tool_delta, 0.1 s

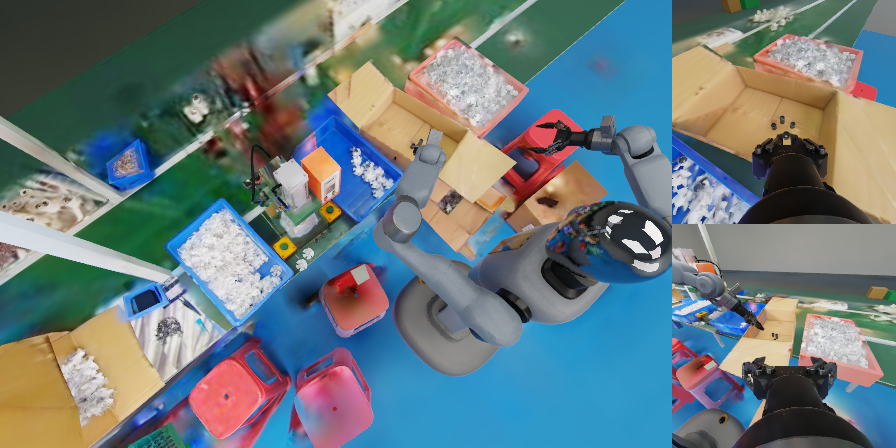R 720 1116 670, -73 57 38, 47 1 88, 103. L 363 1262 697, 17 82 55, 96 0 -29, 18. Camera 1373, 0 96 29, 100 0 0

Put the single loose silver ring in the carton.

L494497559501500499482
